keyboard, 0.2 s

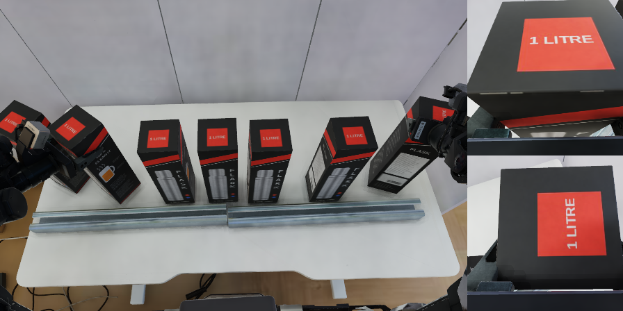R 434 594 406, 24 63 74, 95 -1 -30, 84. L -351 615 386, 58 27 77, 80 0 -60, 87. Camera 891, -1 87 49, 100 1 0

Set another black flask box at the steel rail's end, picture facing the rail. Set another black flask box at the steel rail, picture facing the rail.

R> r2 w2 e7 x7 L> d1 r2 w3 q8 x7
